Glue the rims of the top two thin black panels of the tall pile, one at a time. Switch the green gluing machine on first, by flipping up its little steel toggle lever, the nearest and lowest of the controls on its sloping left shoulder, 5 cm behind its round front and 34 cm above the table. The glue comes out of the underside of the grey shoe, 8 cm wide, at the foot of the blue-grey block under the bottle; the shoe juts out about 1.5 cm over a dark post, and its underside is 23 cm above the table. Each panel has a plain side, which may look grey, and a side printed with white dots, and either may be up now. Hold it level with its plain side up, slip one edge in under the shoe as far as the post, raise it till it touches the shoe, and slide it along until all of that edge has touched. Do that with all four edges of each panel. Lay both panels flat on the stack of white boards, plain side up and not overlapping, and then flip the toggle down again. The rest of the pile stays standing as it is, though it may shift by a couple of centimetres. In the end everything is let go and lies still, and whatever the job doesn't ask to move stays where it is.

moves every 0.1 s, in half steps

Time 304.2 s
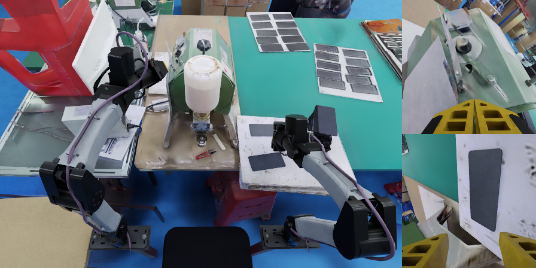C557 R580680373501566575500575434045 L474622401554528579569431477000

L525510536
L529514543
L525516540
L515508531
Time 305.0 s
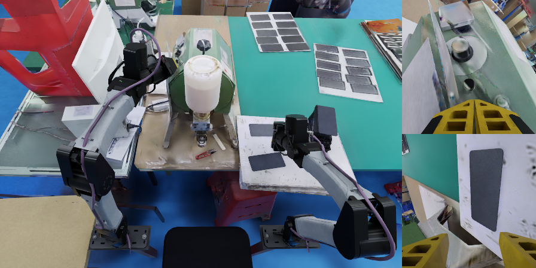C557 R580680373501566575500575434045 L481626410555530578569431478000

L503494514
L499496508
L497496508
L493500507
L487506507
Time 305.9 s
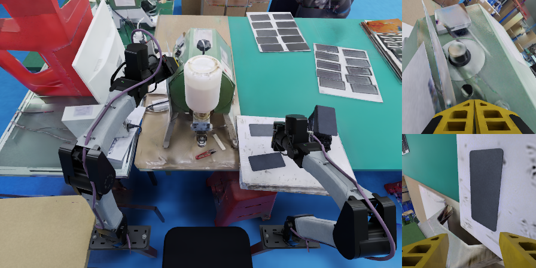C557 R580680373501566575500575434045 L481627411556527579568431475000

L472530500
L470530500
L470530500496496504500
L470530500494496503500
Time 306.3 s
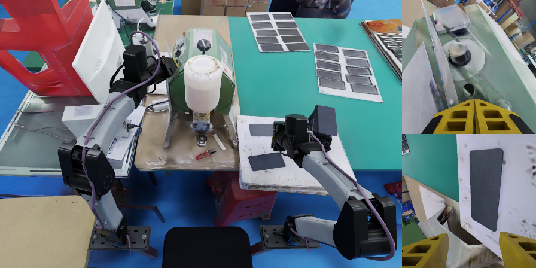C557 R580680373501566575500575434045 L481627411558524578567431472000

L470530500494494505500
L470530500494494505500
L467524489494492505500
L464516479492492505500
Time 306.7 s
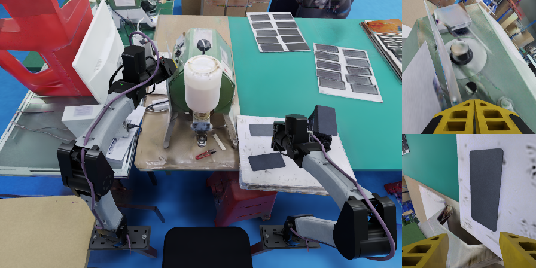C557 R580680373501566575500575434045 L480628411558525578567431473000

L457506464494494505500
L458496452496496504500
L457486440
L465472439
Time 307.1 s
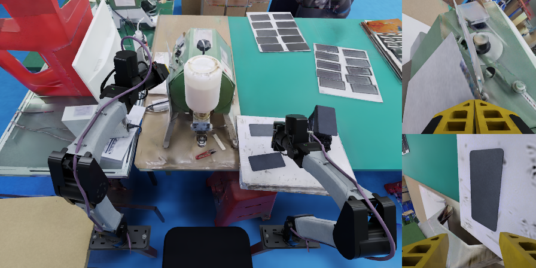C557 R580680373501566575500575434045 L473630406554529579569431479000

L473466444
L485474459
L489484463502504500530
L491490467500504502530
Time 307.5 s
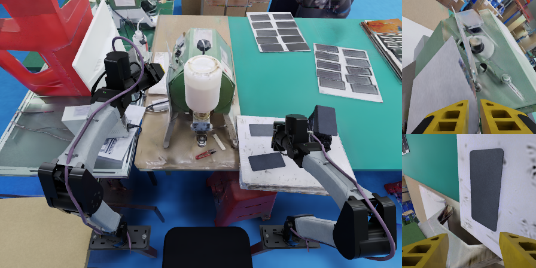C557 R580680373501566575500575434045 L469626401553528580569431479020

L491492465500504502520
L491484467
L491482467502506500500
L491482467502506500500
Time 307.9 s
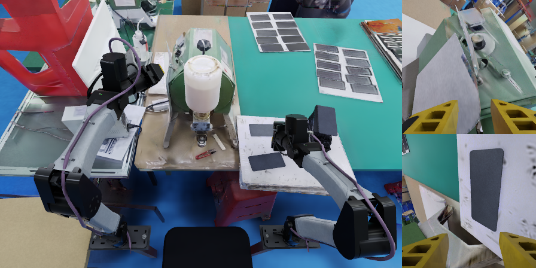C557 R580680373501566575500575434045 L467626398553529580569431479030

L491486467
L495488469502506500500
L500488476504506500500
L502490480504506500500
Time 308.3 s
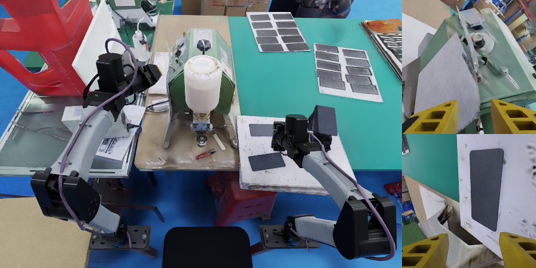C557 R580680373501566575500575434045 L466625396553529580569431479030

L503492482
L501488482
L501486484
L501486486
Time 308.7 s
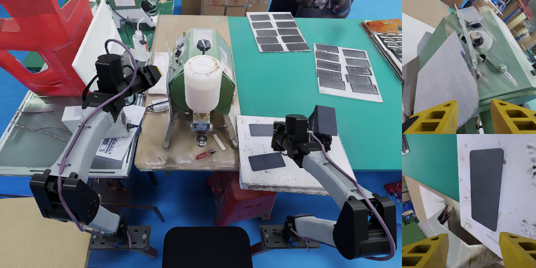C557 R580680373501566575500575434045 L466624395554529579569431478030

L503492490
L502498496
hold
hold
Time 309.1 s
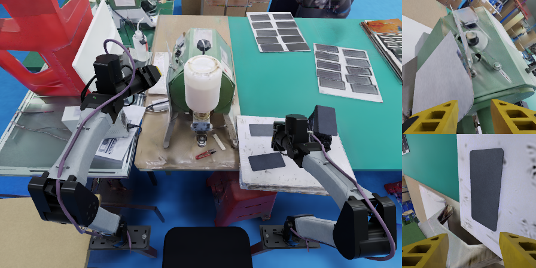C557 R580680373501566575500575434045 L466623394555528579569431476030

hold
hold
hold
hold
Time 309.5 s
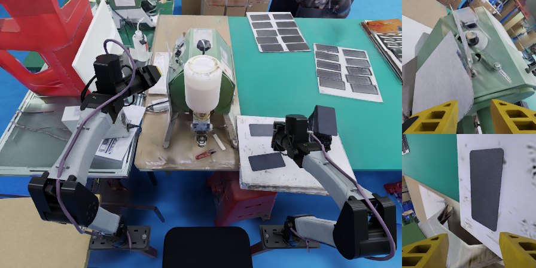C557 R580680373501566575500575434045 L466623394555528579569431476030

hold
hold
hold
hold
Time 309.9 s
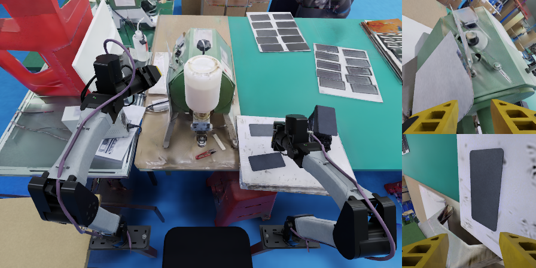C557 R580680373501566575500575434045 L466623394555528579569431476030

hold
hold
hold
hold
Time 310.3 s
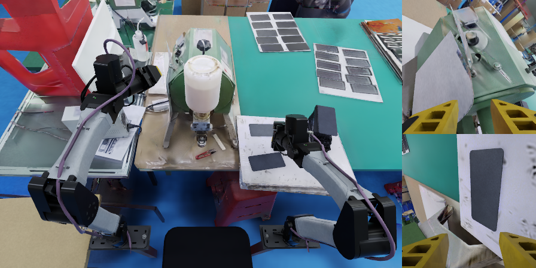C557 R580680373501566575500575434045 L466623394555528579569431476030

hold
hold
hold
hold
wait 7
done
